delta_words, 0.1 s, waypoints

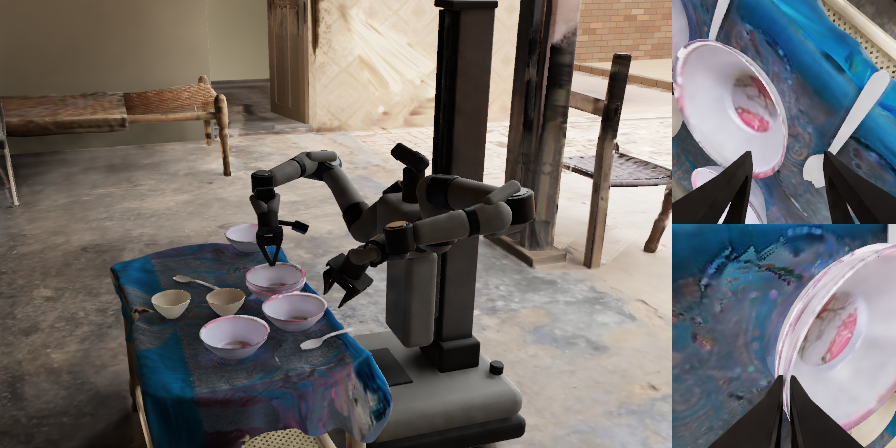R -175 777 1827, 11 87 -49, 17 -50 -85, 4. L -3 749 1552, -42 87 27, 73 50 -47, 45. Base. Camera 846, 0 34 94, 100 0 0

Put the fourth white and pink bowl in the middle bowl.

R up 3 near 1 tipleft 1 open 28 L left 3 up 1 near 2 close 1 B500500500
